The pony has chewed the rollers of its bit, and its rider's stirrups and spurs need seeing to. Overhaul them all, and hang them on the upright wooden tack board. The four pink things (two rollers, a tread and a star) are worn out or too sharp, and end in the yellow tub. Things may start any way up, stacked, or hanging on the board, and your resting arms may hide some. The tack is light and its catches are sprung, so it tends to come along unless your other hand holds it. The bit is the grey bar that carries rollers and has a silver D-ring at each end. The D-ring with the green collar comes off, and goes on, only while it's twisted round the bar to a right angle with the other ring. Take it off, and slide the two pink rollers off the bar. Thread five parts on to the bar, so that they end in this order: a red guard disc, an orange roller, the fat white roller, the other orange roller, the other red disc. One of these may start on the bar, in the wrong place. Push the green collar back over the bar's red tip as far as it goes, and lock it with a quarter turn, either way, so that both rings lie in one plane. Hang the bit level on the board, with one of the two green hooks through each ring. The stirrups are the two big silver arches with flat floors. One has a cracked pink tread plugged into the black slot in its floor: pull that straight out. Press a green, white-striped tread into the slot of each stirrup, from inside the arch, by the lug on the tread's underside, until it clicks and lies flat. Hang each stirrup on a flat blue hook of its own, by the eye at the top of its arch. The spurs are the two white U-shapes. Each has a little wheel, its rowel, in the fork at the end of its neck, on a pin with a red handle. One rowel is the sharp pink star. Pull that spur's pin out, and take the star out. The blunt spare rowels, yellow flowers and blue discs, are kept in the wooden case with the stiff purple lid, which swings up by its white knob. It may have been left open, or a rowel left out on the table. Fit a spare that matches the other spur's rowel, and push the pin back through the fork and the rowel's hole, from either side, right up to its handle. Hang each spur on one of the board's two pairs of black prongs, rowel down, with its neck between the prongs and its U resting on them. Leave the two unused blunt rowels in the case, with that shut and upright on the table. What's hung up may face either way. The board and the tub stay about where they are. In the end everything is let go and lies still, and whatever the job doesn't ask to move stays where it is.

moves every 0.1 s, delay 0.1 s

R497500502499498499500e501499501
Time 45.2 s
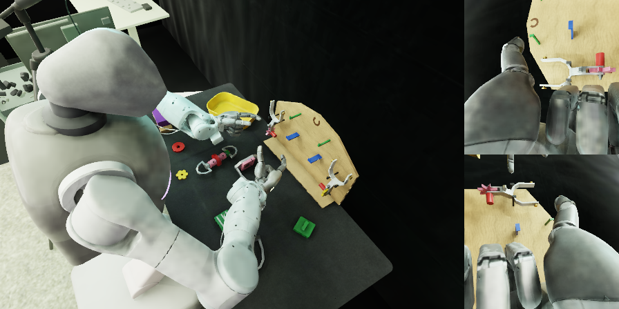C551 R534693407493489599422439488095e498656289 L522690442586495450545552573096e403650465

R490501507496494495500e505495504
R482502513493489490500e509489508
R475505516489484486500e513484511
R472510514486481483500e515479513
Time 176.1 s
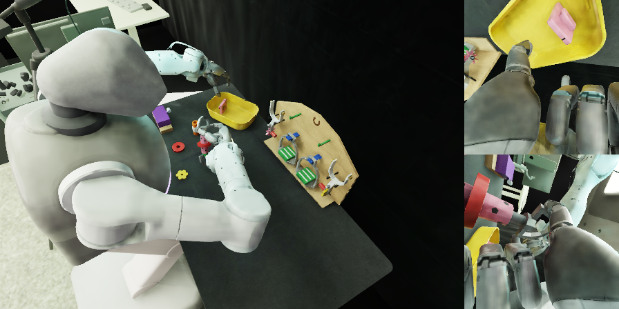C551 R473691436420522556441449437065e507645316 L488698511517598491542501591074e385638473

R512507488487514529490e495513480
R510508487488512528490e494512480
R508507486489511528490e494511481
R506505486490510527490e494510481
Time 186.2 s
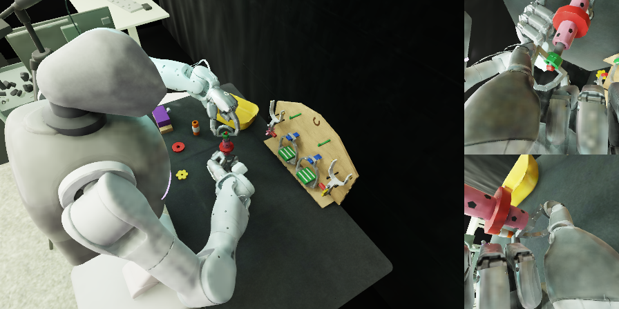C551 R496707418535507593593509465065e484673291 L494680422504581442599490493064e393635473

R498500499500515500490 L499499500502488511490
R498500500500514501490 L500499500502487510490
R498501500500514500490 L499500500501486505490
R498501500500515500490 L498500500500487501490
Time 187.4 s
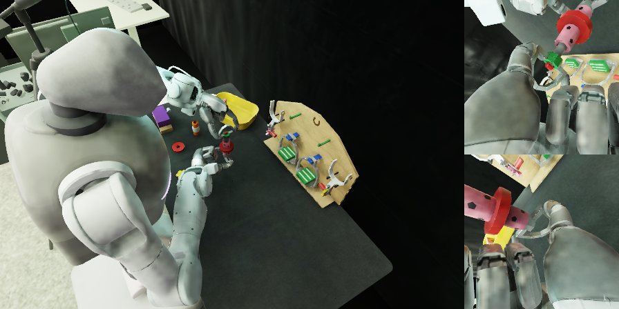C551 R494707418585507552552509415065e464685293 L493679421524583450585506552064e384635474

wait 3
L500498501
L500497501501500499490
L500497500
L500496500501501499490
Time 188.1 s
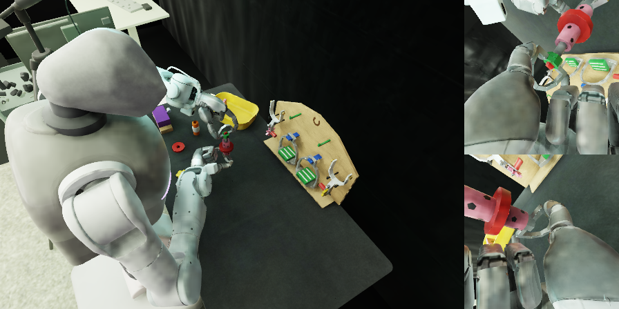C551 R494707418585507552551509415065e463686293 L493679421525583451585505552064e383635474

L500496500
L500497500
L500496500
L500496501
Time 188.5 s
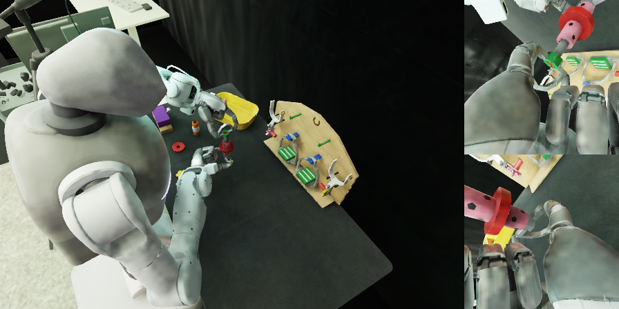C551 R494707418585507552551509415065e463686293 L493677421525584451585504552064e383634474

L500496501
L499497500
L500496500
L500496500e501492502
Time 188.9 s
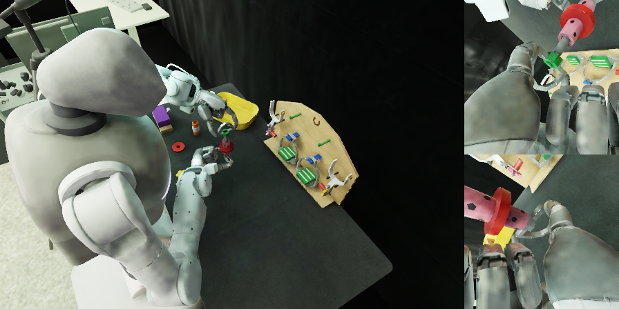C551 R494707418585507552551509415065e463686293 L492676421525584451585504552064e383634474

L500495500e501492502
L501494500
L501496500
L500498500
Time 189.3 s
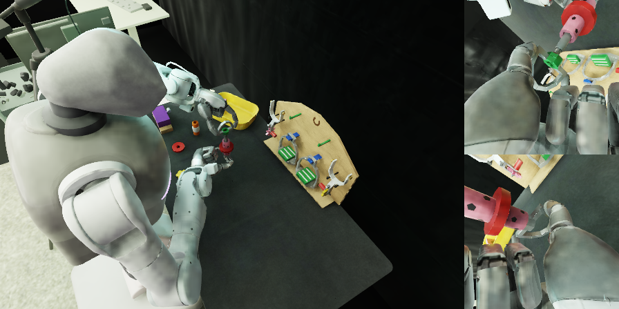C551 R494707417585507552551509415065e463686293 L493674422526584452585504552064e383632475

L500498500
L500497499
L500496499
L500496500
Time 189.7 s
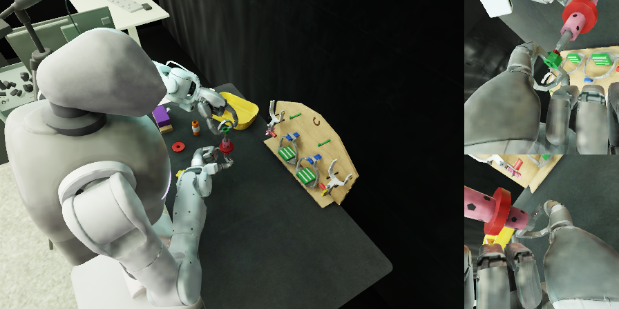C551 R494707417585507552551509415065e463686293 L493673422526584452585504552064e383631475

L500496500
L499496499e501492501
L499496499e501492502
L501495500
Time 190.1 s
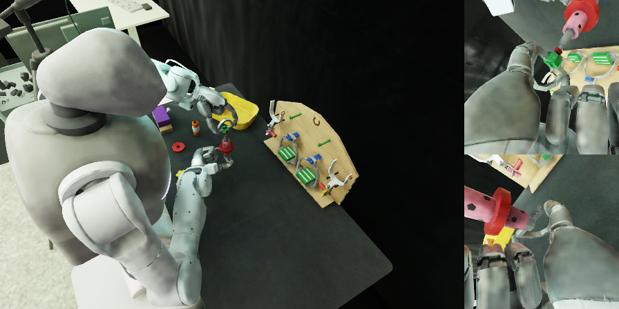C551 R494707417585507552551509415065e463686293 L492671422525584452585504552064e383630475

L500496500
L500496499
L500498499
hold
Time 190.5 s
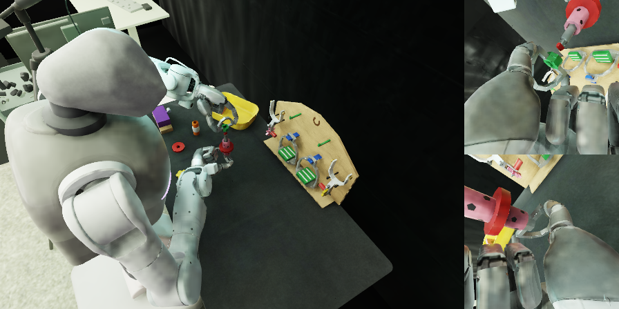C551 R494707417585507552551509415065e463686293 L493670422526584452585504552064e382628475

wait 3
L489485505
L478470510
L487481509
L498496503
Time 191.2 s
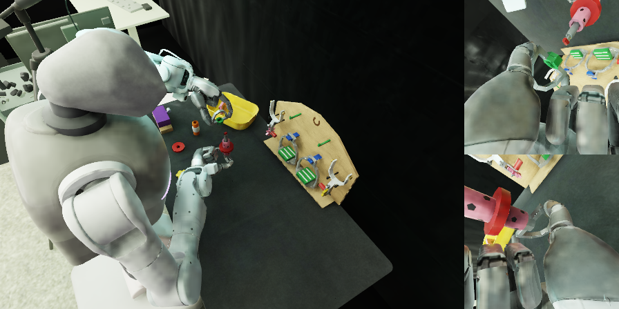C551 R494707417585507552551509415065e463686293 L488663423525584451585504552064e377625475

hold
hold
L501507503499499500490e498502500
L500528512497497499490e495507499
L496554522497496499490e490511497
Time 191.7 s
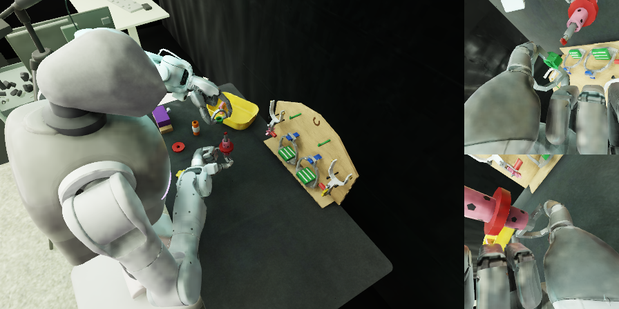C551 R494707417585507552551509415065e463686293 L487665426526583451585505553064e376626475

L485576527498496500490e486514496
L469589525499497500490e483515494
L452592519501500501490e482513494
L443582511502503502490e483510494
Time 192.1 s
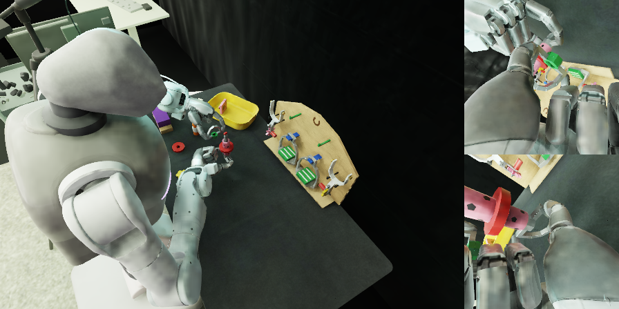C551 R494707417585507552551509415065e463686293 L478699436529582450582505556064e370631473

L446563504503505502490e486507495
L464537501502504501490e492504497
L486512500e497501499
L498501500
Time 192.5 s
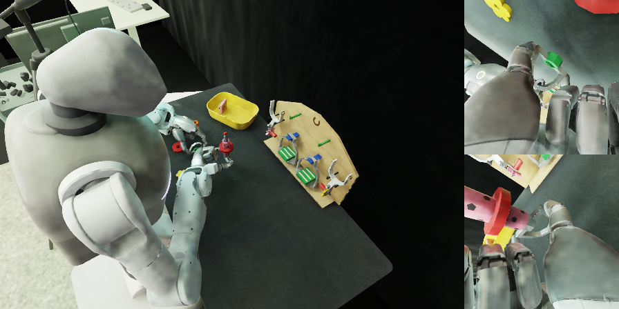C551 R494707417585507552551509415065e463686293 L459722438525584451585505552064e365634471

hold
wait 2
L501501500
L500503500
L500504500
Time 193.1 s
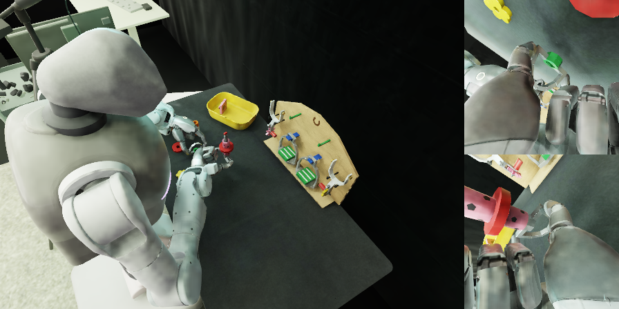C551 R494707417585507552551509415065e463686293 L459722438525584451585505552064e365634471

L500504500
L500503499
L500503499
L500503500
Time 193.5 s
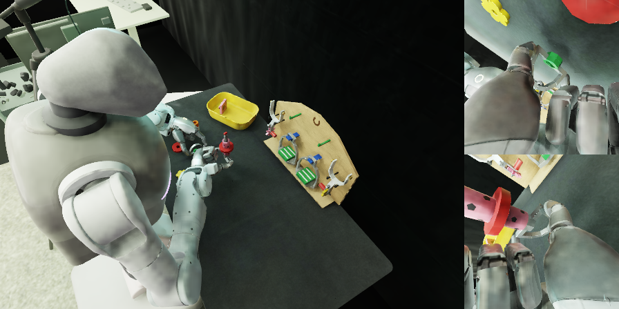C551 R494707417585507552551509415064e463686293 L459724438525584451585505552064e366635471

L500504500
L500504500
L500503500
L500503500
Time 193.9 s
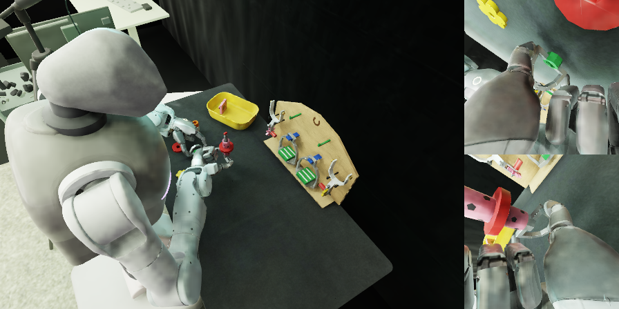C551 R494707417585507552551509415064e463686293 L459725438525584451585505552064e366636471

L500503499
L500504499
L500504500
L500503500
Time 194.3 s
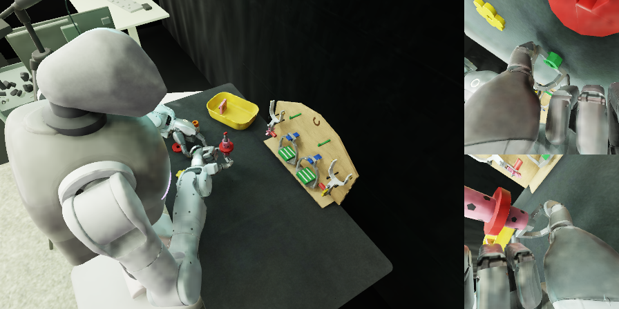C551 R494707417585507552551509415064e463686293 L459727438525584451585505552064e367637471

L500502500
L500502499
hold
L500501500
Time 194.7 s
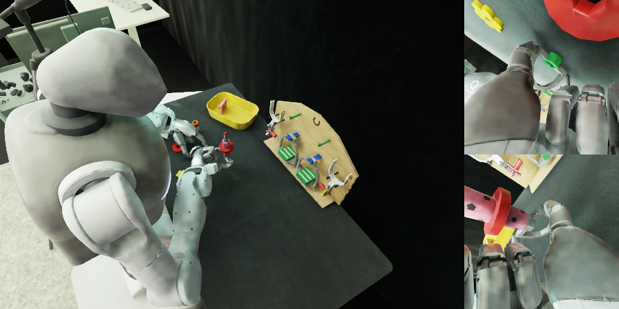C551 R494707417585507552551509415064e463686293 L459728438525584451585505552064e367637471

L500502500
hold
L500501500
L499502500
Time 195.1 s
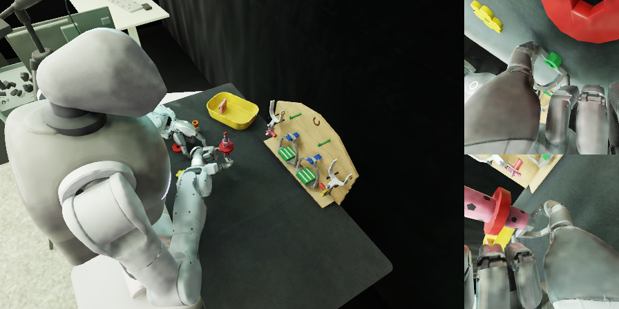C551 R494707417585507552551509415064e463686293 L459728438525584451585505552064e367638471

L499502500
L500500500
hold
hold
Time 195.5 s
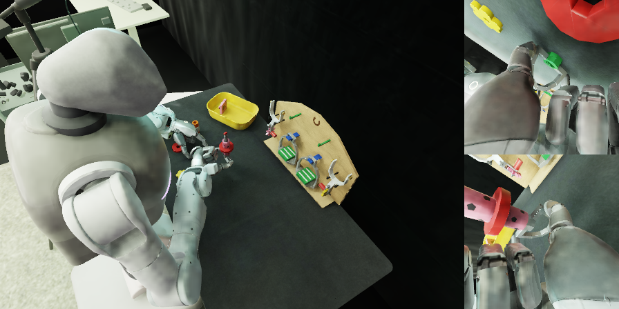C551 R494707417585507552551509415064e463686293 L459728438525583451585504552064e368638471

hold
L500501500500500500519
L500501500500500500519
L500500500500500500514
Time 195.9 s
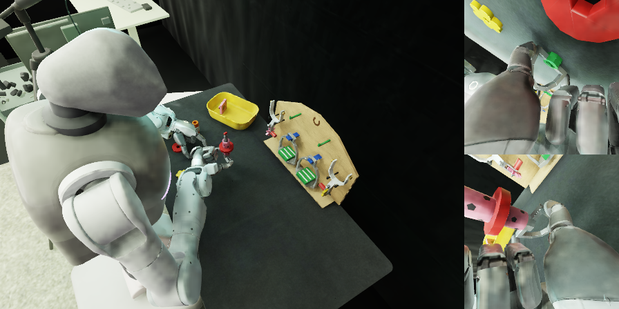C551 R494707417585507552551509415064e463686293 L459728438525584451585504552070e368638471

hold
hold
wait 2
L505478498501505499500
L510455496502510499500
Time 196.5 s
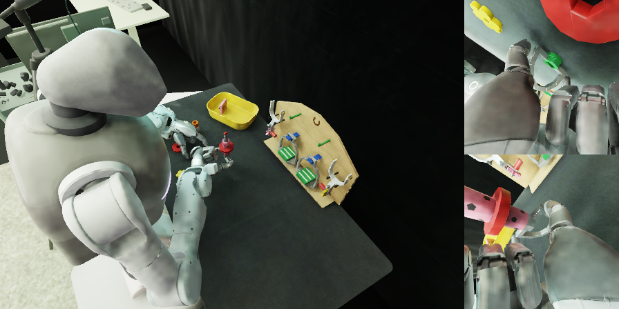C551 R494707417585507552551509415064e463686293 L460726438524584451586504550077e368637471

L520451495502510499500
L528455491502510499500
L532456489501509499494
L533457488501509499494
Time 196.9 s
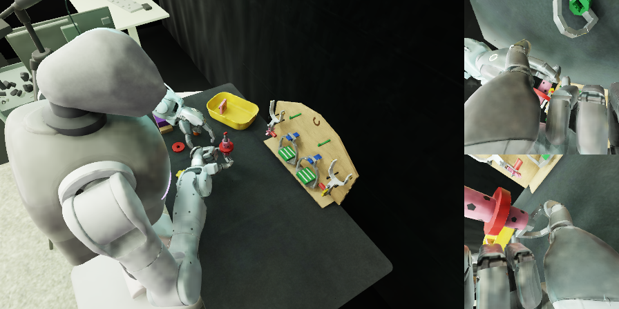C551 R494707417585507552551509415064e463686293 L469707434518585450593502537077e368632473

L533457488502510498489
L533456488501509498492
L531460488501510499490
L530465488502511499492
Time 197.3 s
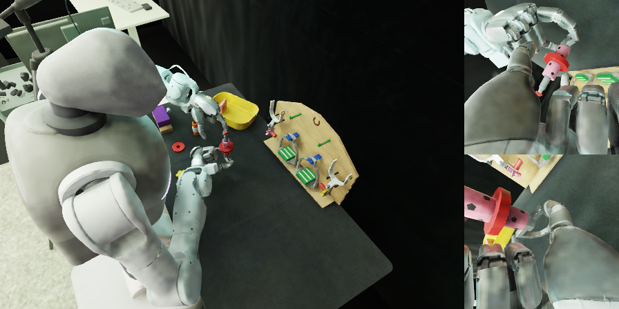C551 R494707417585507552551509415064e463686293 L483688429512586450597500523063e378631474

L519482490501510499500
L509497494501508499500
L505502496501506499500
L505501496501506499500
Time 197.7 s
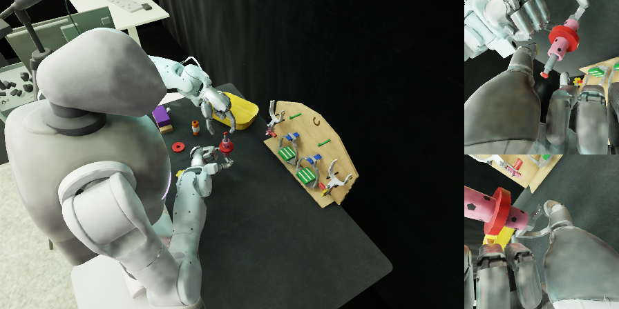C551 R494707417585507552551509415064e463686293 L491682426506587450600498509057e387631475

L505502497501505500500
L504501497501504500500
L503502497501504499500
L502502498500504499500
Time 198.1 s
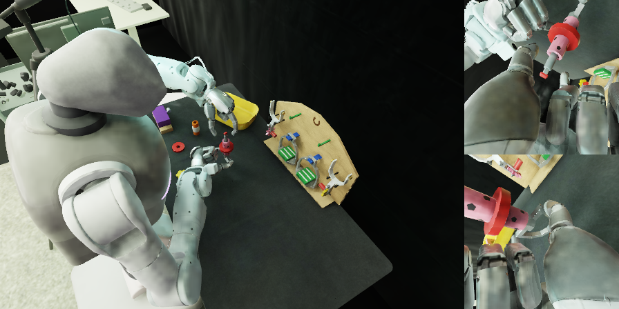C551 R494707417585507552551509415064e463686293 L492682425503587451600498503057e390632474

L502502498500504500500
L502503498501504500500
L502503498500503500500
L502502498500503500500
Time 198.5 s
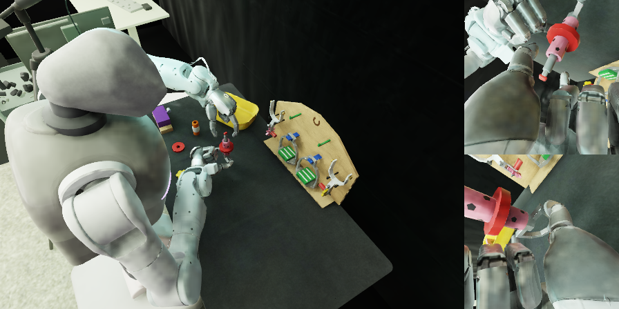C551 R494707417585507552551509415064e463686293 L493683424501588452600497497057e393632474

L502502498501504499500
L502502498501504499500
L502502498500503500500
L502502498500503500500
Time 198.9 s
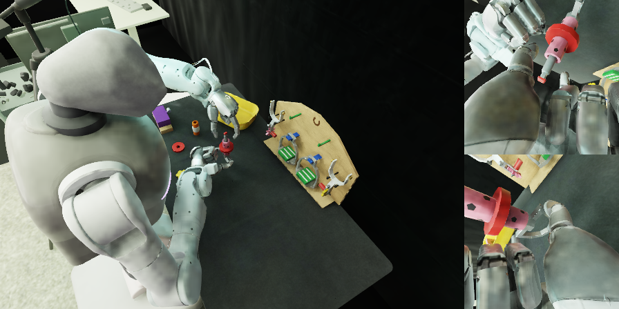C551 R494707417585507552551509415064e463686293 L494685423499588452600497491057e396633473

L502503498501503499500
L501502499
hold
hold
